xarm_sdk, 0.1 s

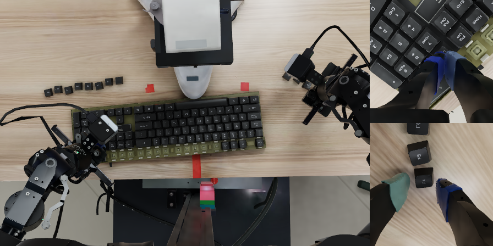R 276 -269 20, 15 -2 -99, 80 -58 14, 26. L 154 211 40, 19 -19 -96, -71 -70 -1, 0. Camera 147 -7 853, 7 4 -100, -1 -100 -4
right.set_servo_cartesian([276.0, -269.2, 19.5, 171.9, -4.1, 54.5])
right.set_gripper_position(218)
left.set_servo_cartesian([153.8, 210.7, 39.7, -179.6, -15.7, -45.6])
left.set_gripper_position(0)

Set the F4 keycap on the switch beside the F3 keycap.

right.set_servo_cartesian([276.8, -270.7, 16.8, 172.4, -3.6, 55.9])
right.set_gripper_position(221)
left.set_servo_cartesian([153.6, 210.8, 39.5, -179.6, -15.7, -45.6])
